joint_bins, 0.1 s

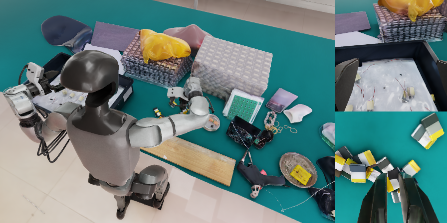R joints -72 -59 63 21 8 8 75, 306 -178 56, -5 22 -97, 99 17 -2, 10. L joints 6 44 97 -47 -35 86 -81, 157 283 260, 91 -32 -26, -33 -94 1, 82. Camera -222 -275 823, 52 17 -84, 31 -95 0

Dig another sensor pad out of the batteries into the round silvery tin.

136 115 126 132 131 124 127 0 128 128 128 128 128 128 128 255
